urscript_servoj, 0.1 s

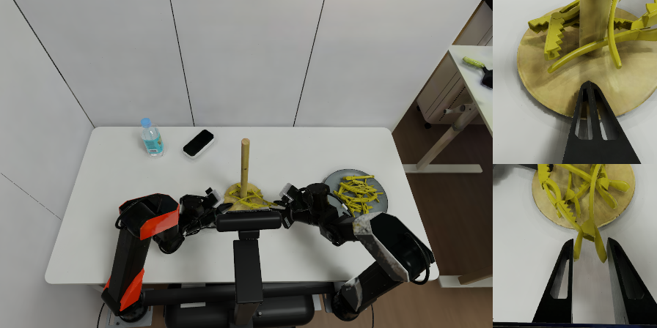R joints 32 88 -24 -32 21 -13, 256 -110 68, 45 72 -53, 83 -56 -7, 23. L joints -43 118 -18 -82 -12 8, 285 37 15, 54 -76 -37, -82 -58 -2, 0. Camera -151 5 953, 54 -2 -84, -1 -100 2
servoj([0.5661, 1.5322, -0.4274, -0.5564, 0.3748, -0.2235]) # right
rq_move(192) # right
servoj([-0.7568, 2.0583, -0.3120, -1.4323, -0.2051, 0.1370]) # left
rq_move(255) # left

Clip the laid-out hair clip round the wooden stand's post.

servoj([0.6235, 1.6370, -0.5088, -0.5937, 0.3097, -0.2187]) # right
rq_move(254) # right
servoj([-0.7520, 2.0714, -0.3012, -1.3808, -0.2066, 0.1386]) # left
